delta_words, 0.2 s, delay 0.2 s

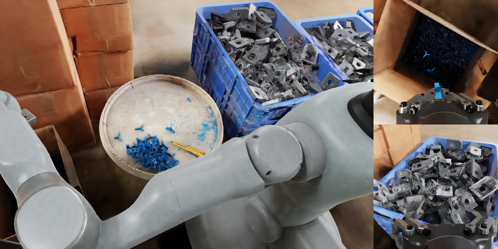R 735 607 688, -54 61 58, 74 2 67, 97. L -422 765 281, -22 97 -10, 83 14 -54, 10. Camera 811, 11 83 55, 99 -14 0

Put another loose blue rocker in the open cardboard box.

L left 1 near 1 tipaway 0 open 35
